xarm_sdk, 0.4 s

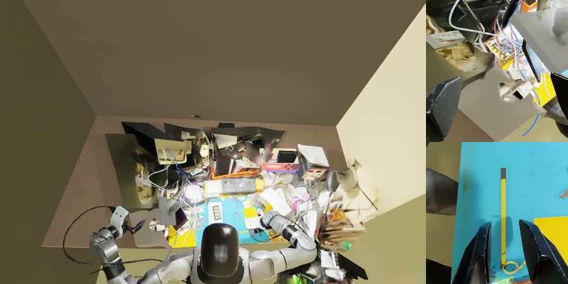R 189 -147 33, -11 45 -89, 98 21 -1, 25. L 157 355 258, 70 -40 -59, -45 -89 6, 82. Camera -93 21 1229, 55 3 -84, 6 -100 0
right.set_servo_cartesian([188.8, -146.7, 33.4, -179.2, -27.3, 101.7])
right.set_gripper_position(258)
left.set_servo_cartesian([157.4, 355.3, 258.1, 173.8, -53.5, -22.0])
left.set_gripper_position(850)

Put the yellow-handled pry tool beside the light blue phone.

right.set_servo_cartesian([187.8, -147.3, 11.5, -179.4, -27.4, 101.8])
right.set_gripper_position(248)
left.set_servo_cartesian([157.5, 355.3, 258.2, 173.8, -53.5, -22.1])
